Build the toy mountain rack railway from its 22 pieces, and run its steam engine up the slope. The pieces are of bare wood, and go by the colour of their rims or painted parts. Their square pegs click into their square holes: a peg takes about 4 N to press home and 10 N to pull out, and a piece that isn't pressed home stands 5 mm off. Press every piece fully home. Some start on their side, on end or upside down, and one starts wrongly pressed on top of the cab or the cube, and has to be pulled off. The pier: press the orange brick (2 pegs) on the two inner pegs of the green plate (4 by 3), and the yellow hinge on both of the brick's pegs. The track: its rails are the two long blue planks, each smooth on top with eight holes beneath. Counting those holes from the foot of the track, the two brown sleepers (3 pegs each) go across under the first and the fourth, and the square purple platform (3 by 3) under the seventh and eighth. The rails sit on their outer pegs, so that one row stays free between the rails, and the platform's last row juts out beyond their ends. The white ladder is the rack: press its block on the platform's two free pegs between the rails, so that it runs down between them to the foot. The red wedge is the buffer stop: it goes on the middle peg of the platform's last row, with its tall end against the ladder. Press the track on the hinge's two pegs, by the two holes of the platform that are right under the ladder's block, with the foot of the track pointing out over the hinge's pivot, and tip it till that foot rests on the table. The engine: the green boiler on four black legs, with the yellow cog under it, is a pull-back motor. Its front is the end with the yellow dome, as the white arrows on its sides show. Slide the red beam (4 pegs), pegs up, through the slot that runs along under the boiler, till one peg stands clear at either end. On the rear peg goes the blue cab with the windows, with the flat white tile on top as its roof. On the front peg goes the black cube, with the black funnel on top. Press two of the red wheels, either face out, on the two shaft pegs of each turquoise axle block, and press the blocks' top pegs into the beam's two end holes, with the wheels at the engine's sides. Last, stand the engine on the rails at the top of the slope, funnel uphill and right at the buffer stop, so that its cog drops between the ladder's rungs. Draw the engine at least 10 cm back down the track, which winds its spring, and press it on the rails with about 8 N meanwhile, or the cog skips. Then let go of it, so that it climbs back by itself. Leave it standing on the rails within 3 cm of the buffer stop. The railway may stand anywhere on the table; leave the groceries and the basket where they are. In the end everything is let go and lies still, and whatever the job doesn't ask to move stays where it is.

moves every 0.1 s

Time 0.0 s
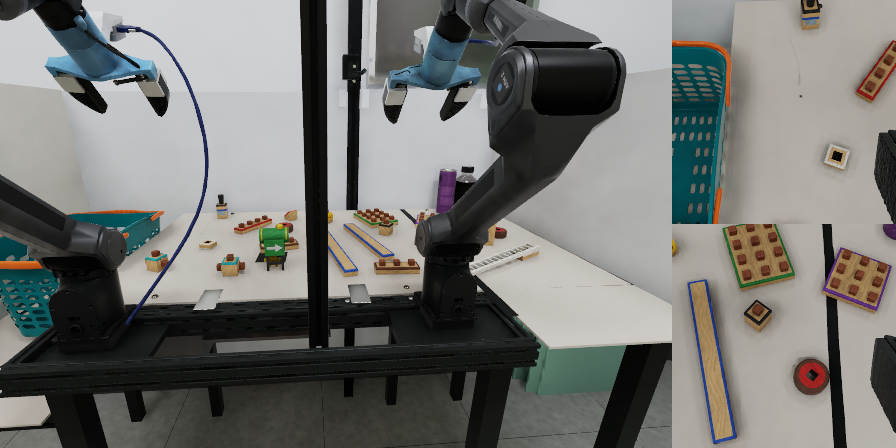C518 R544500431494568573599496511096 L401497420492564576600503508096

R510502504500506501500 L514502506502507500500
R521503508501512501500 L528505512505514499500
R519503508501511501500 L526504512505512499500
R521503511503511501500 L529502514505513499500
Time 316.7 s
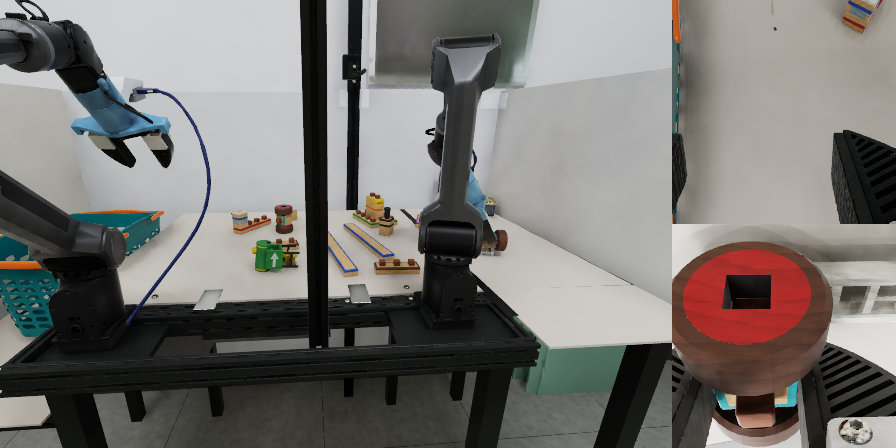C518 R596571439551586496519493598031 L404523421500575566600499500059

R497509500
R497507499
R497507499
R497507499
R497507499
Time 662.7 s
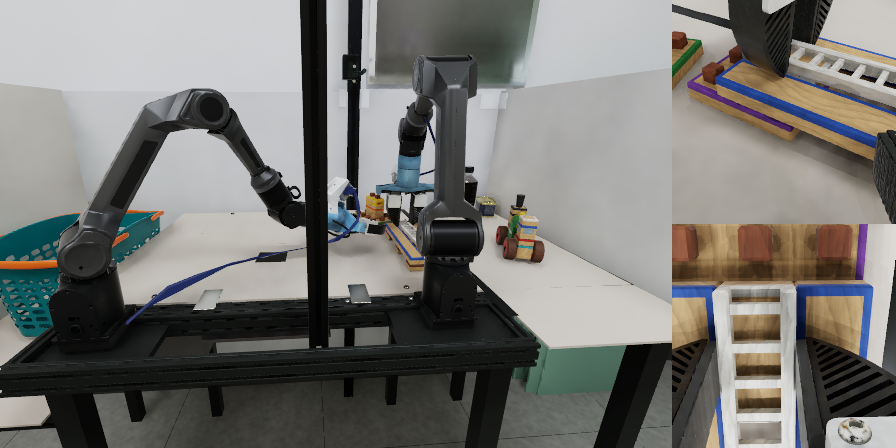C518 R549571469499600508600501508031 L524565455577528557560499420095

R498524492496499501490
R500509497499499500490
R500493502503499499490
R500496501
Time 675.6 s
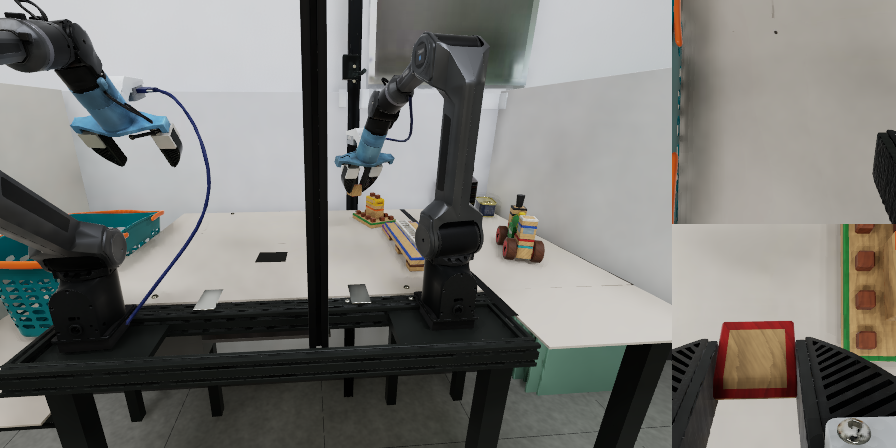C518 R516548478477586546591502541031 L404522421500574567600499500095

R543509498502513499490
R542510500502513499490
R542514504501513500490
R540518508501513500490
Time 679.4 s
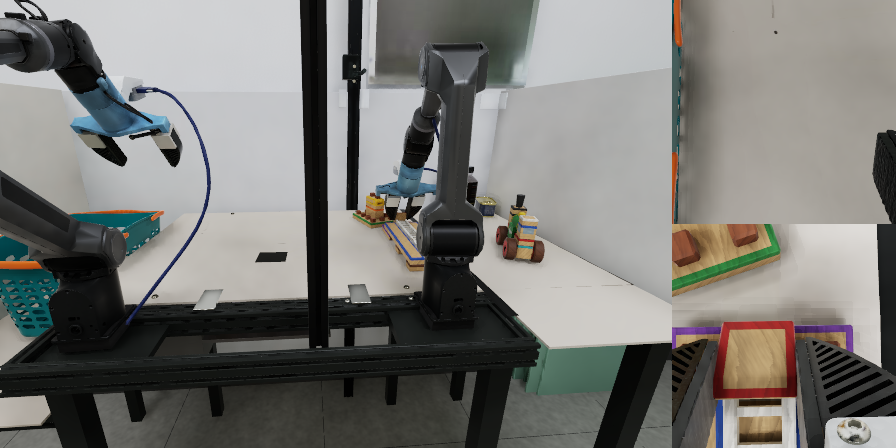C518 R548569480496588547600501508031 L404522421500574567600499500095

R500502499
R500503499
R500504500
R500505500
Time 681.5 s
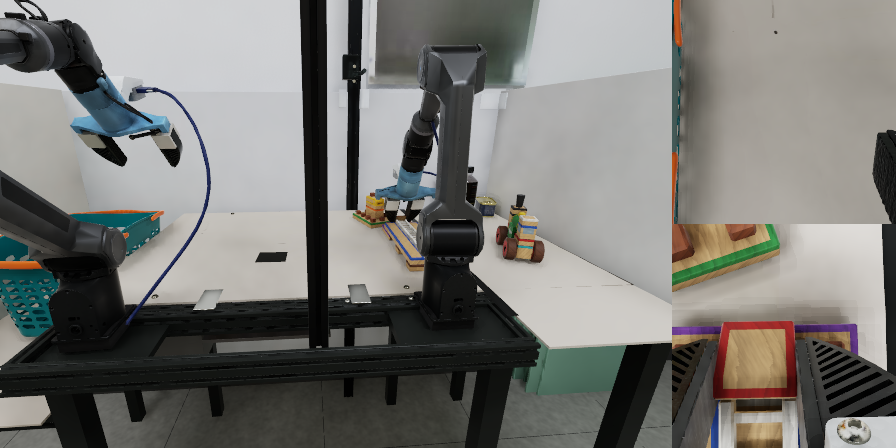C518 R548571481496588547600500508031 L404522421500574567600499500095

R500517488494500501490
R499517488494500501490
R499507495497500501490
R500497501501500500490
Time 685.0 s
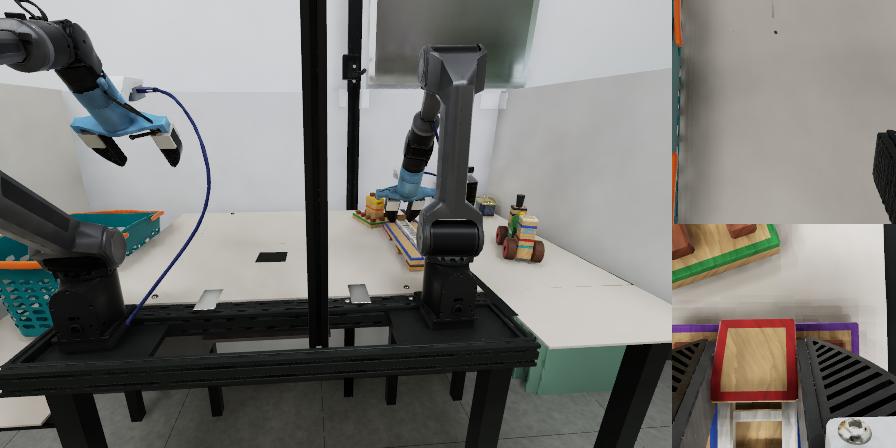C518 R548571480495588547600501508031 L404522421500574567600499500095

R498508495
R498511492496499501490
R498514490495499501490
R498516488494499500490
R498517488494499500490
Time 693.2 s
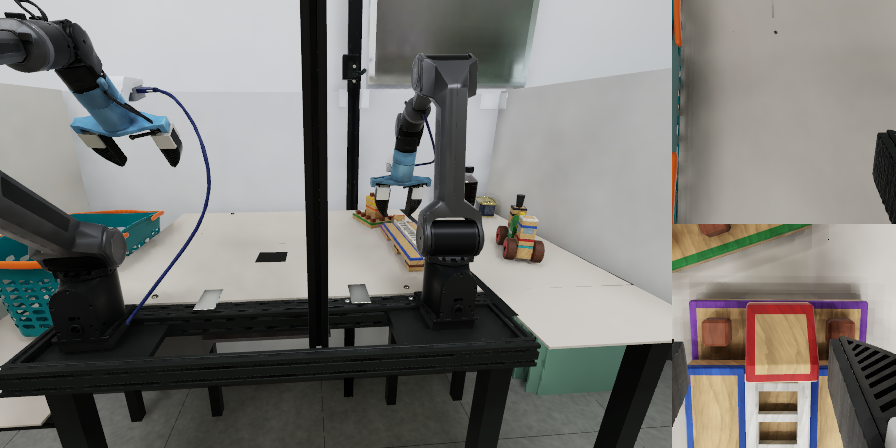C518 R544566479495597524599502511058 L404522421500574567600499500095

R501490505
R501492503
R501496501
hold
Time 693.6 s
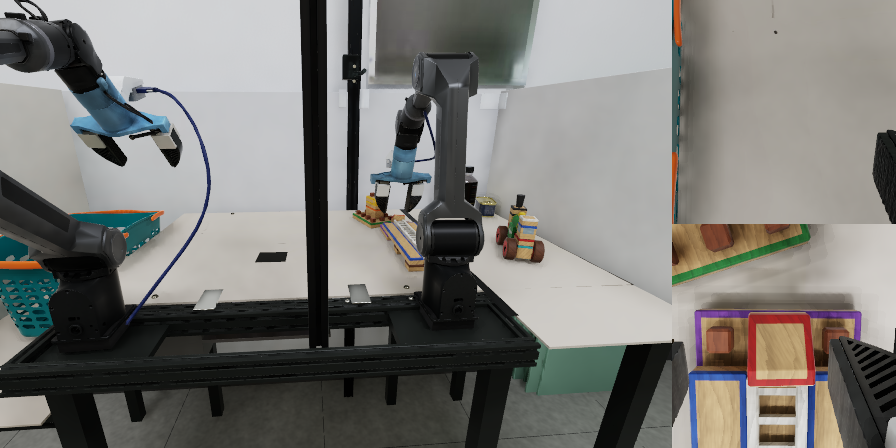C518 R544564480495596526599502511058 L404522421500574567600499500095

hold
hold
hold
R501500500500501500460
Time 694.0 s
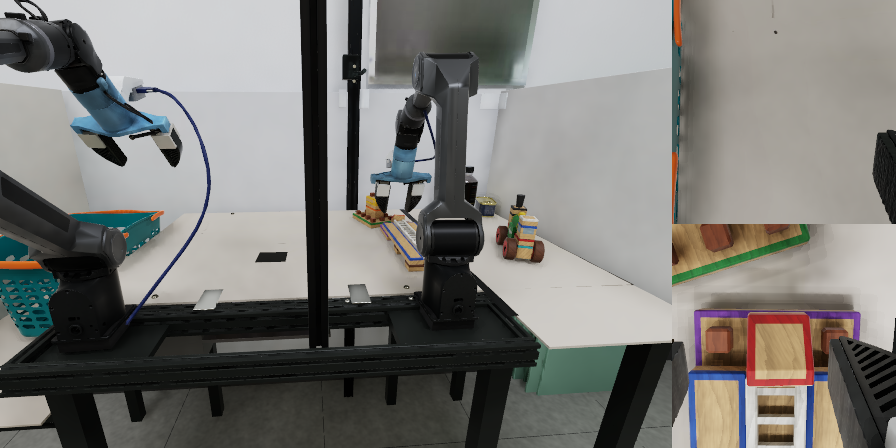C518 R544564480495596526599502511052 L404522421500574567600499500095

R500500500500501500460
R500500500500501500469
R500500500500501500487
hold
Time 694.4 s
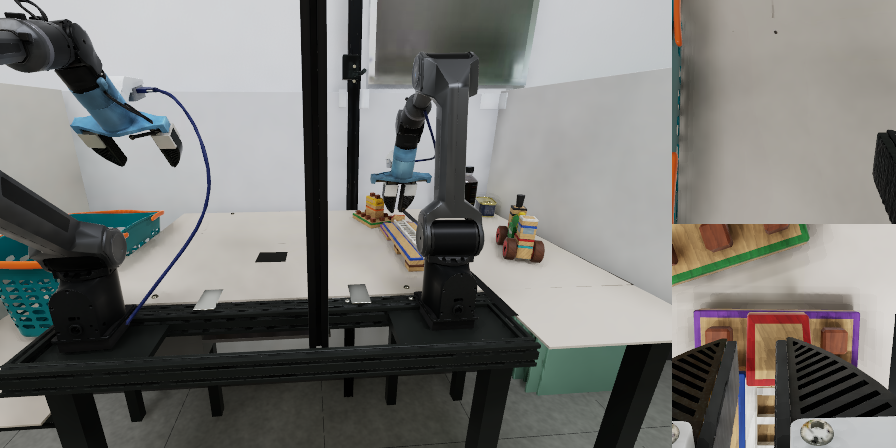C518 R544564480495596526599502511015 L404522421500574567600499500095

hold
hold
hold
hold
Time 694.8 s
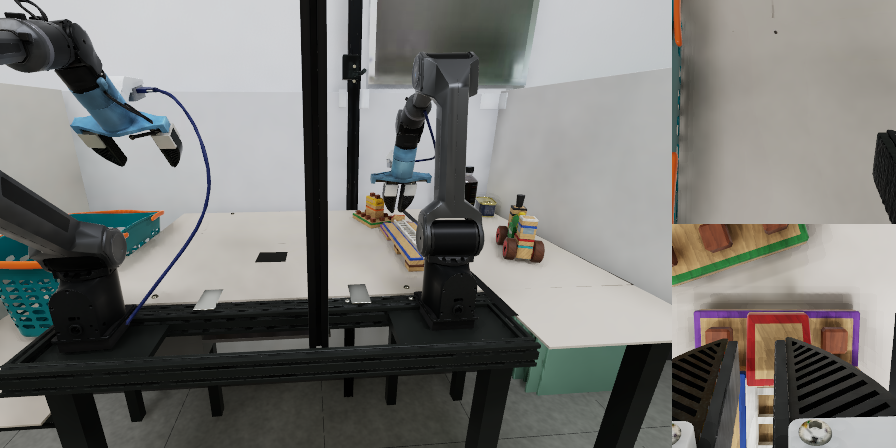C518 R544564480495596526599502511014 L404522421500574567600499500095

hold
R503503500
R507505500501502499500
R506512498500501499500
R504519496499501500500
R502522493498500500500
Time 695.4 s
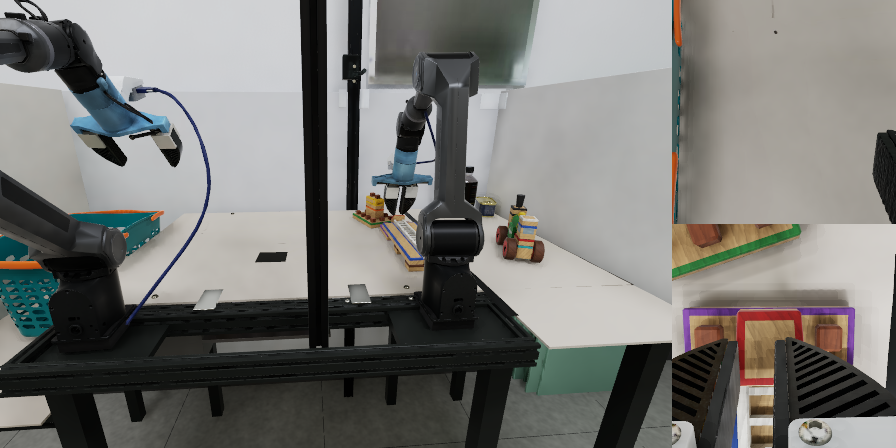C518 R545565480496596527600501510014 L404522421500574567600499500095

R502523491
R503522492496500501500
R503520492493500502500
R502518491492501501500
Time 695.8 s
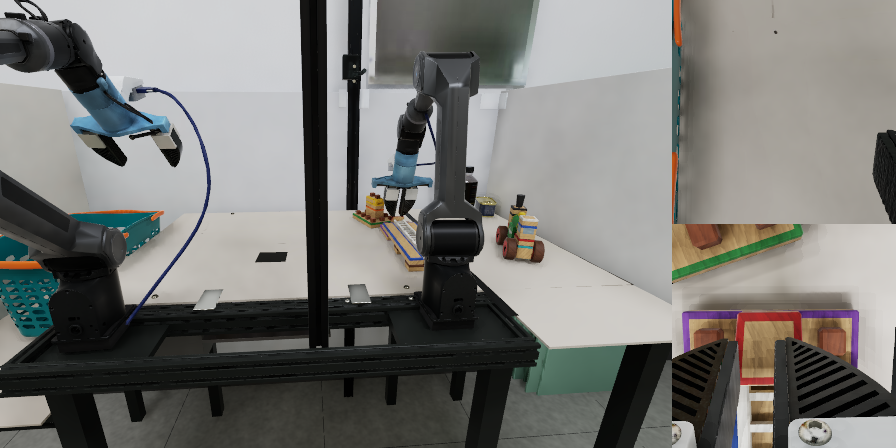C518 R545566480495596528600502510014 L404522421500574567600499500095

R501517491491501499500
R501517491493501497500
R501517491496500496500
R502517491496499498500
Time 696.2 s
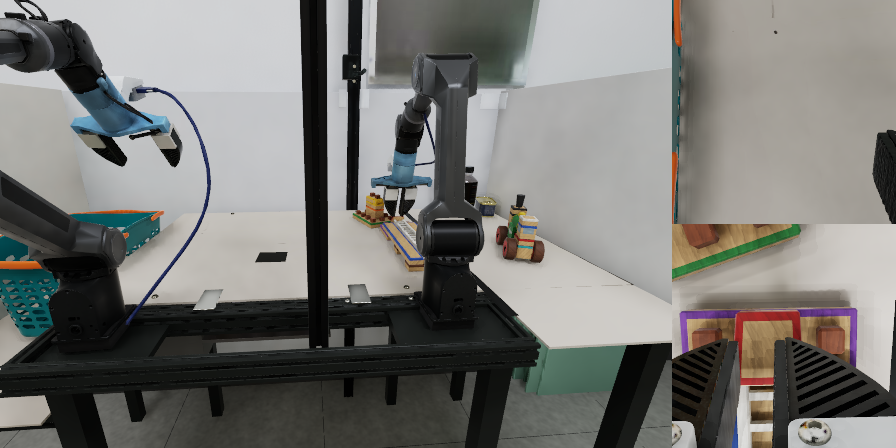C518 R545566480497596526600501509014 L404522421500574567600499500095

R503518491495499501500
R503518491495500501500
R503517491495500501500
R503507497498500500500
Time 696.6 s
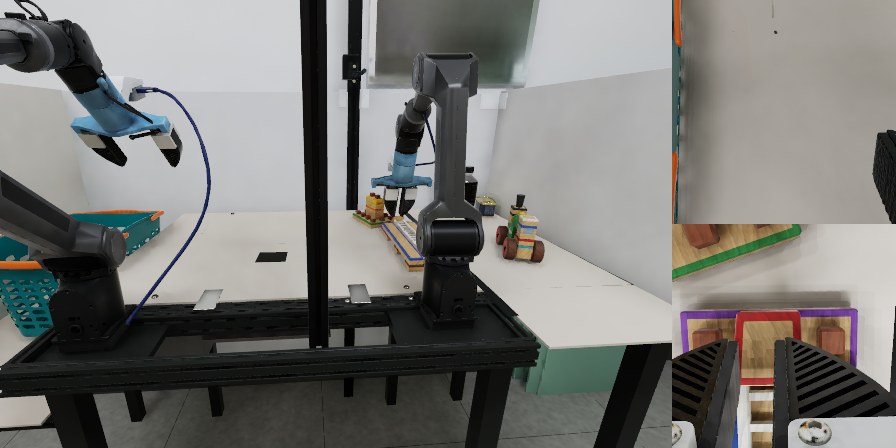C518 R545566480497596527600501509014 L404522421500574567600499500095

R503498502502500500500
R503499502
R503501501
R502501501
R501501501
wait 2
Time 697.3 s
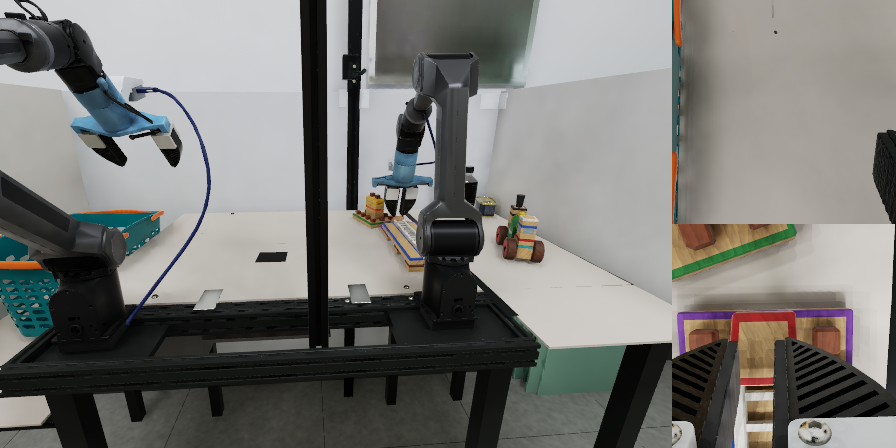C518 R546566480497596527600501508014 L404522421500574567600499500095

hold
hold
hold
hold
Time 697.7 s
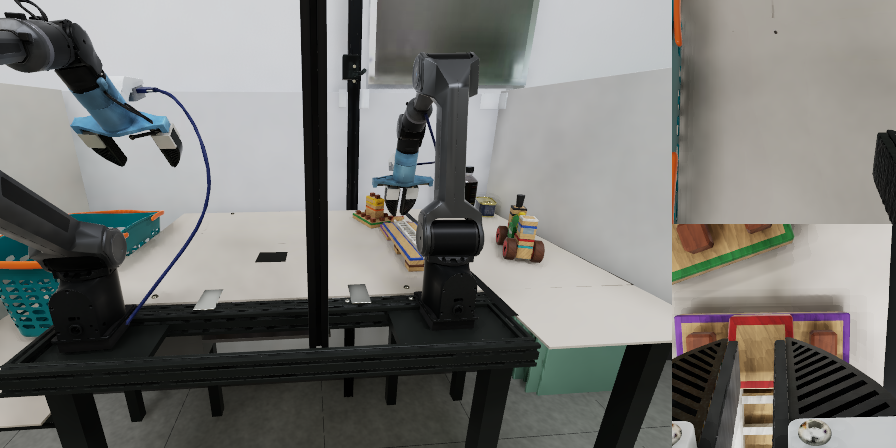C518 R546566480497596528600501509014 L404522421500574567600499500095

hold
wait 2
R499489500500499500526
R497477502502499500526
R490472513502494500516
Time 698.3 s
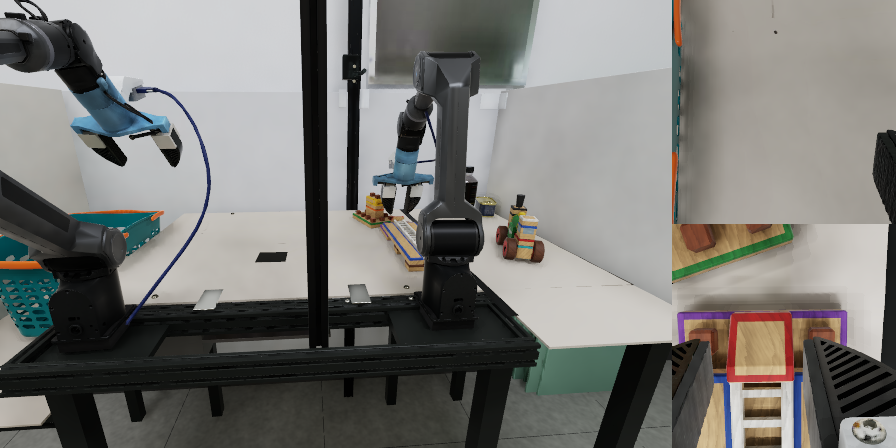C518 R546563481497596528600501510038 L404522421500574567600499500095

R484471526503490500500
R481476530503488500500
R477489531501487500500
R475497530499487500500
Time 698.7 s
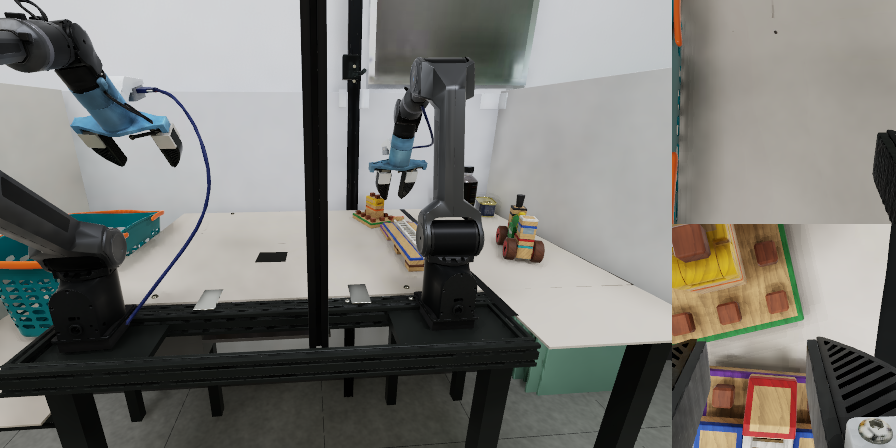C518 R542556492494594533598499521040 L404522421500574567600499500095

R475501529499488500500
R480501520499491500500
R483505515498493500500
R485507512497494500500
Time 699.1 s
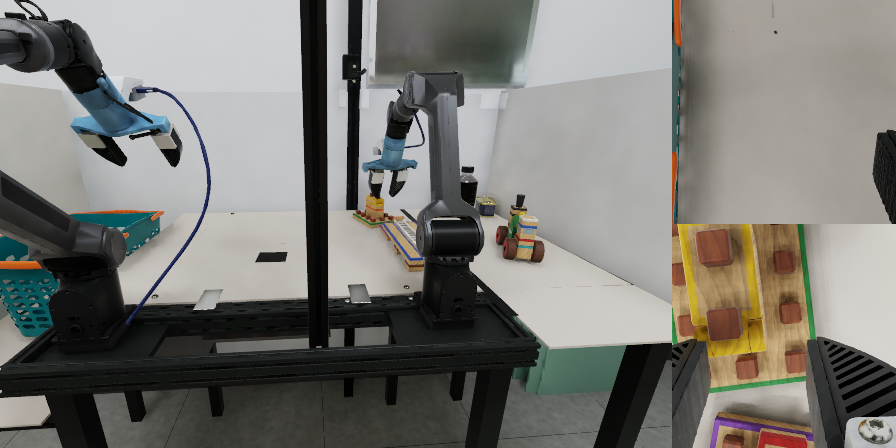C518 R538557499491594532595499530040 L404522421500574567600499500095

R486509511497494501500
R487508509497494501500
R488506507498495501500
R488508507498496501500
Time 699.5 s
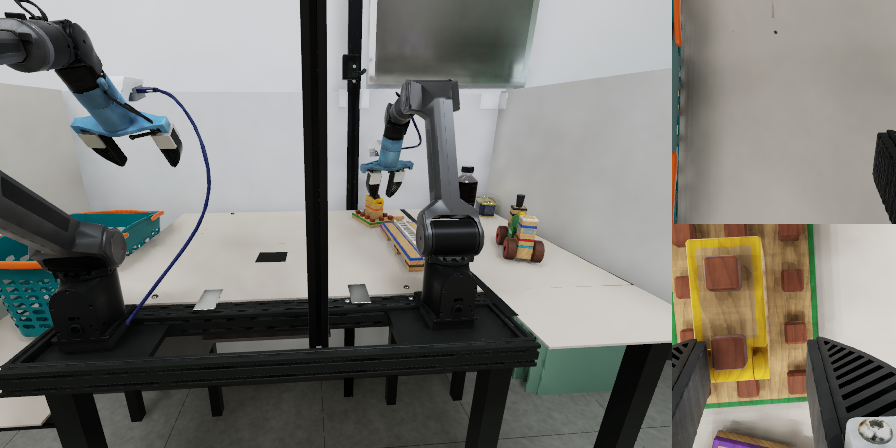C518 R536558502489595530594500535040 L404522421500574567600499500095

R488510507498496501500
R488512507497496500500
R488513507497496500500
R488514505497497500500
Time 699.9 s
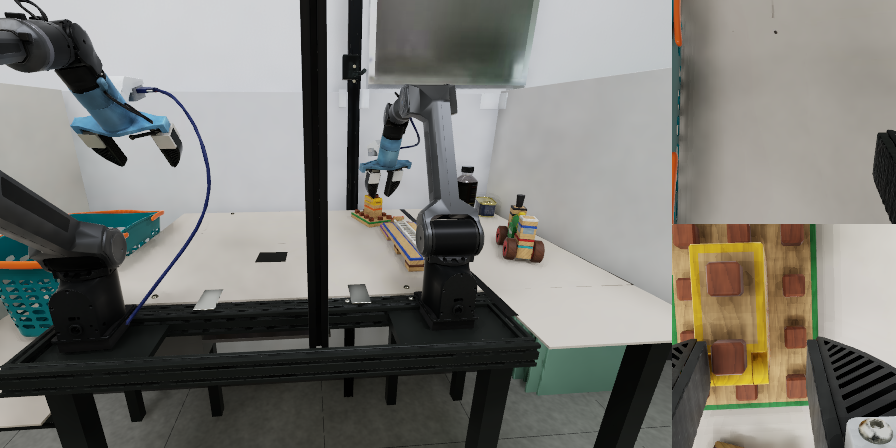C518 R535558504489595529593500537040 L404522421500574567600499500095

R489513502498497501500
R490514501498498501500
R490514500497498501500
R490514500497499501500
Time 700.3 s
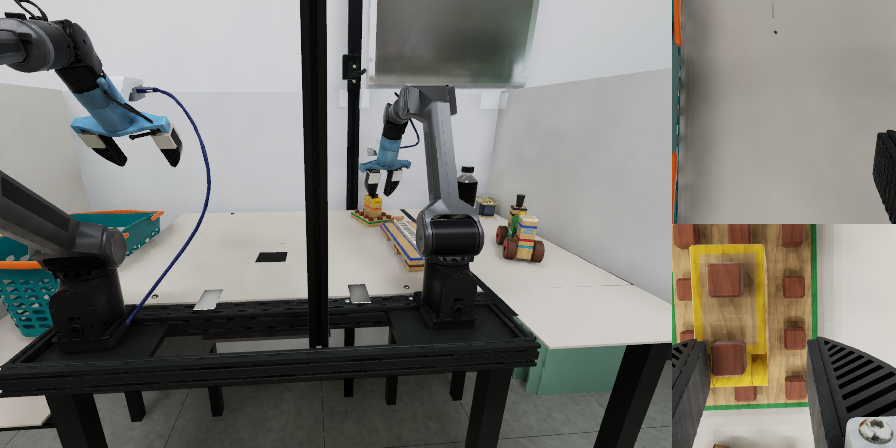C518 R535558505488595529592499538040 L404522421500574567600499500095

R490514500
R491513499
R491513499
R491513499
R491513499
R491513499
R491513499
R491513499
R491513499
R491513499
R491513499
R487516501497499501500
R485518503497498501500
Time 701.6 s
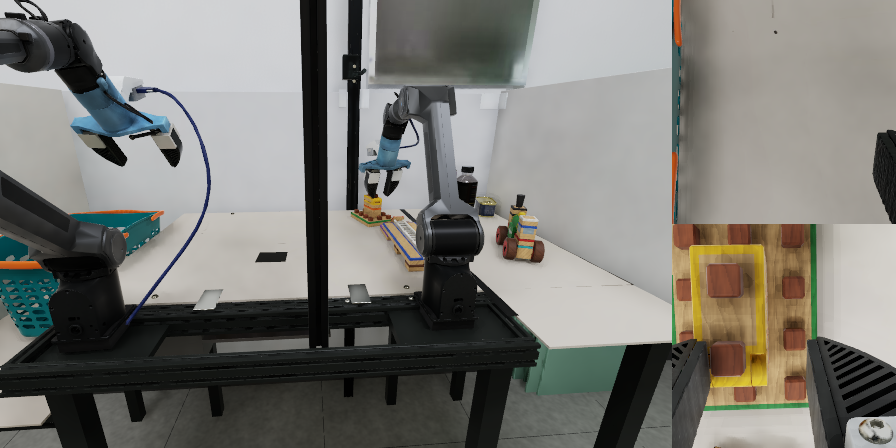C518 R535558505488595529592499538040 L404522421500574567600499500095

R483519504496498501500
R482521503496498501500
R482522502496498501500
R482524500495498501500
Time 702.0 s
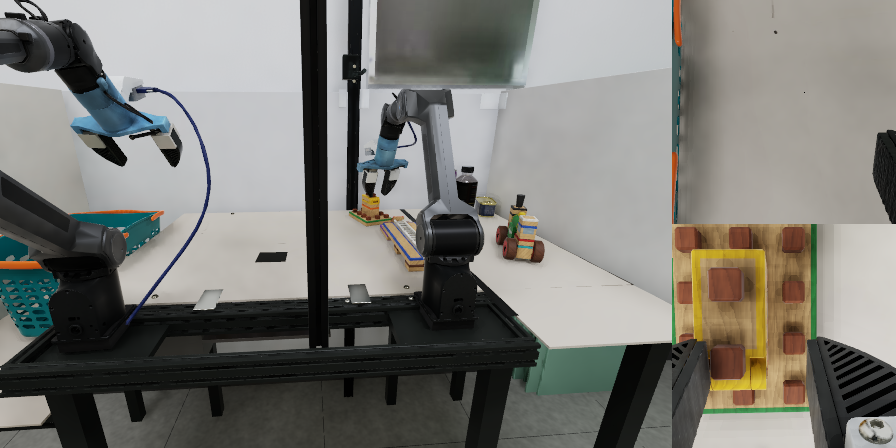C518 R533558508488594530592499539040 L404522421500574567600499500095

R481526500494498501500
R482526498494499501500
R484526496494499501500
R486526494494499501500
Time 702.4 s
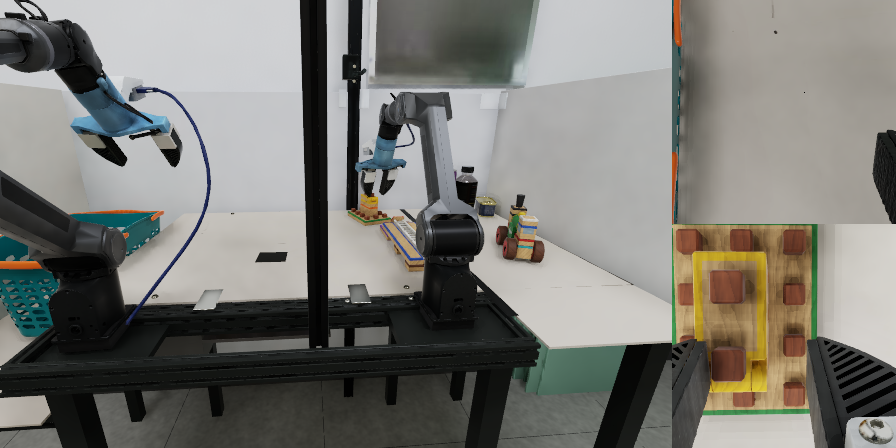C518 R532558509488594531592499540040 L404522421500574567600499500095

R486526494494499501500
R486526494494499501500
R486526494494499501500
R486526494494499501500
R486526494494499501500
R486526494494499501500
R486526494494499501500
R486526494494499501500
R486526494494499501500
R486526494494499501500
R486526494494499501500
R500500500500500500500
hold
R498504499
R498504499
R498500499499500500526
R498496499499500500526
R497493498499500500515
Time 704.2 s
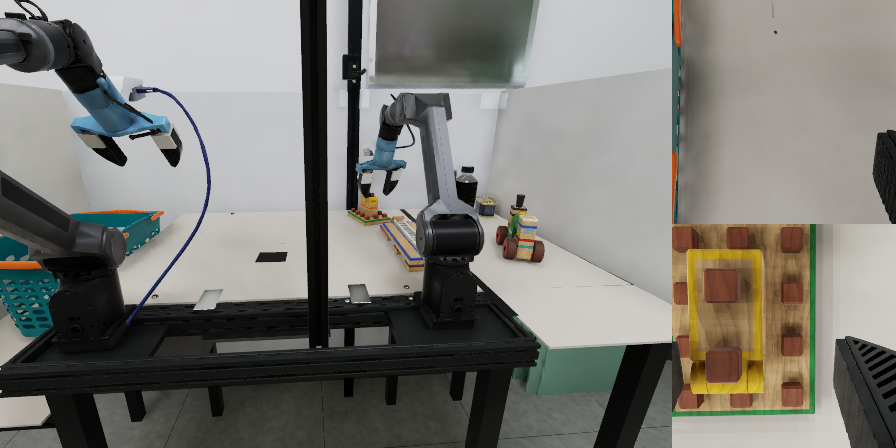C518 R533559509488595530592499540063 L404522421500574567600499500095

R497487498
R493485502500500501500
R489488505501500502500
R487491505
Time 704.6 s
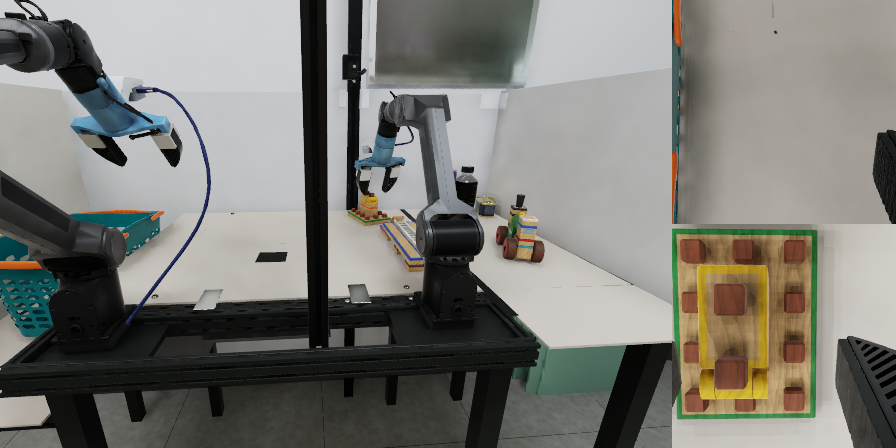C518 R531557510487594530591499540065 L404522421500574567600499500095

R487494504
R488494503500501502500
R489494502
R493496501
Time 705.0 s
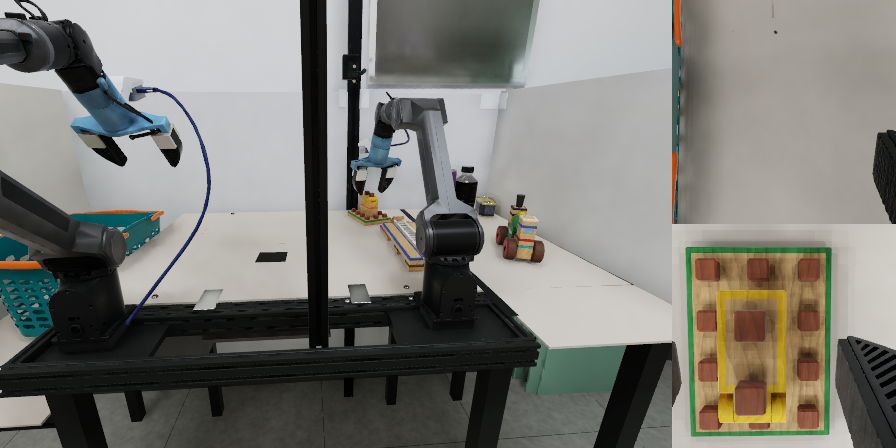C518 R528557512486594531592500540065 L404522421500574567600499500095

R495499500
R496498499
R497497499
R497497499
R497497499
R497496500
R497496500
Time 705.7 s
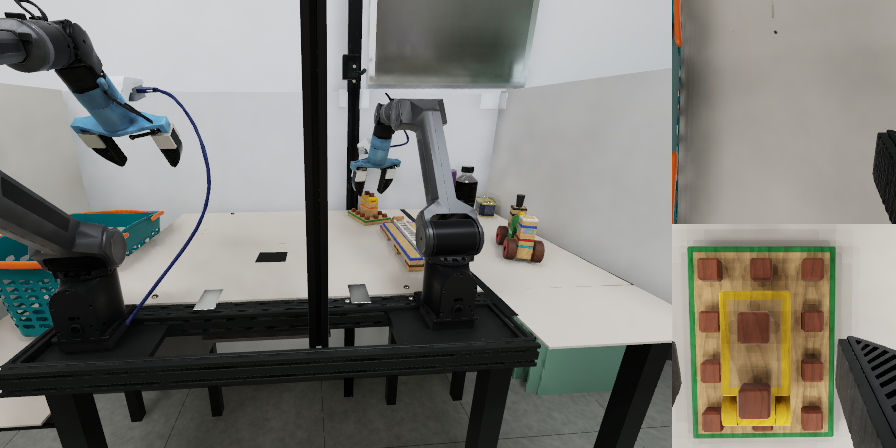C518 R528558512486594530592501540065 L404522421500574567600499500095

R497496500
R498496500
R498496500
R499497500
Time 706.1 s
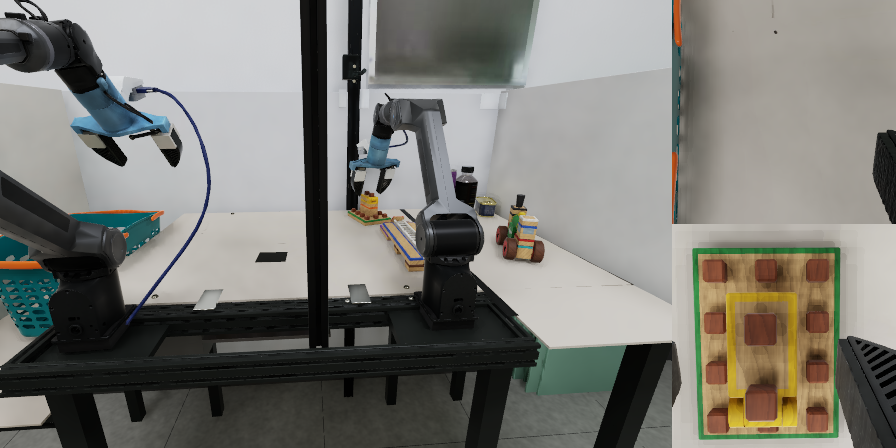C518 R527558512486594530592501540065 L404522421500574567600499500095

R500497500
R500497500
R500497500
R500498500
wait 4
R502507502
R504515503502500501500
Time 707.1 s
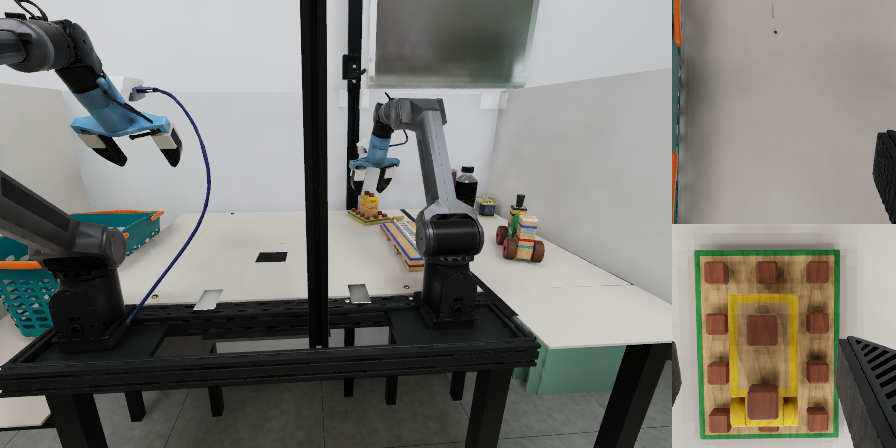C518 R527557512485594531592501539065 L404522421500574567600499500095

R503521502
R502523502
R503520501
R503513502
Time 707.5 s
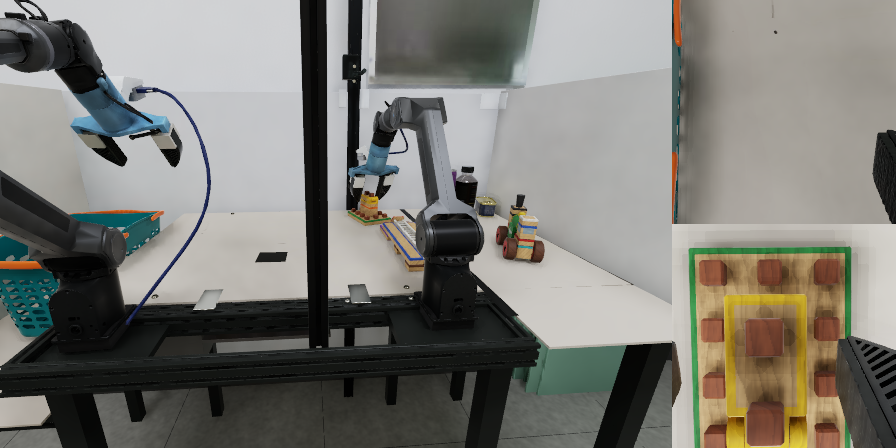C518 R527563512484593532592502539065 L404522421500574567600499500095

R503513501
R503513501
R503515500
R503515500
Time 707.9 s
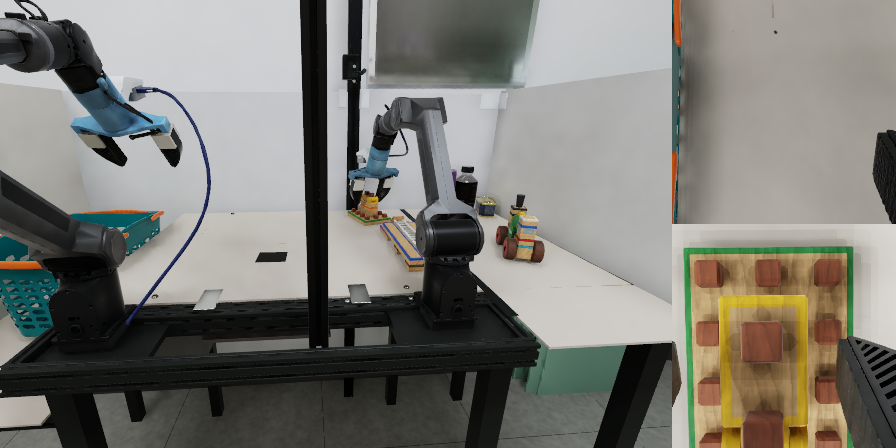C518 R527565512484593533592502539065 L404522421500574567600499500095

R503516500
R503515500
R503514500
R503512499
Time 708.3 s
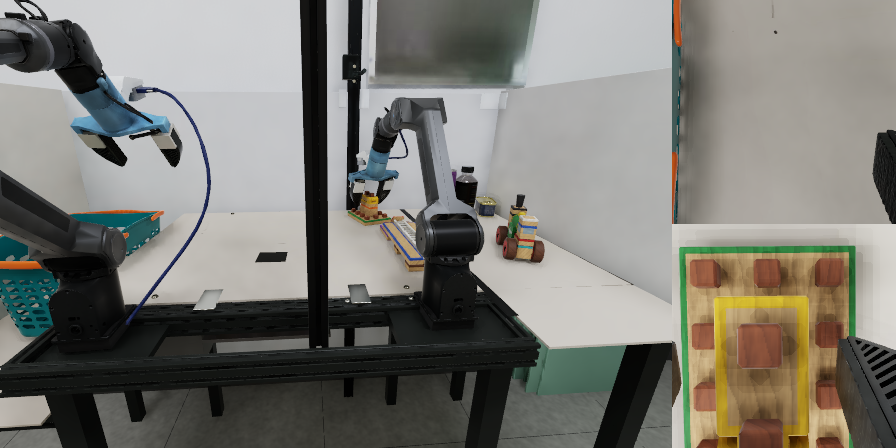C518 R527566512484593533592501539065 L404522421500574567600499500095

R503510499
R503510499
R503510499
R503508499
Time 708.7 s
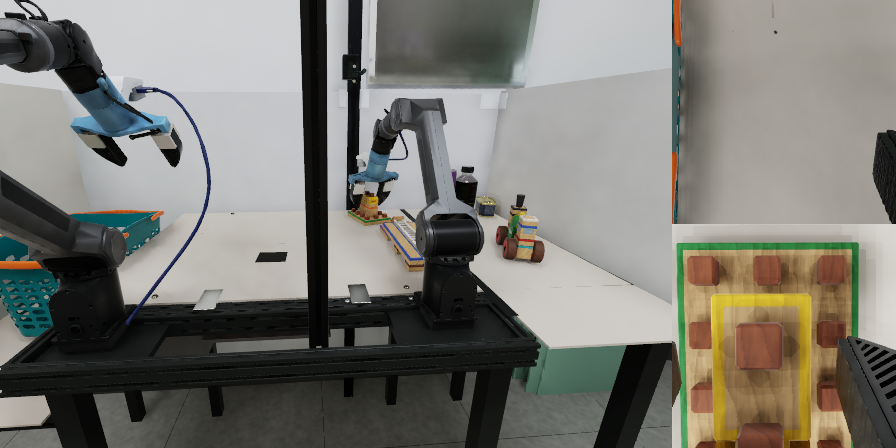C518 R527568512484593533592501540065 L404522421500574567600499500095

R503505499
R502502500
R502500501
hold
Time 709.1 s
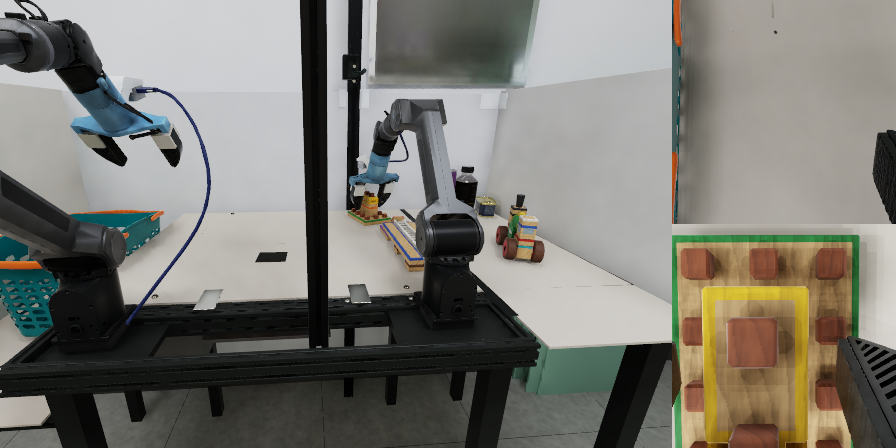C518 R527569512485593532592502540065 L404522421500574567600499500095

hold
hold
hold
R500499500499500500460
R500499500499500500460
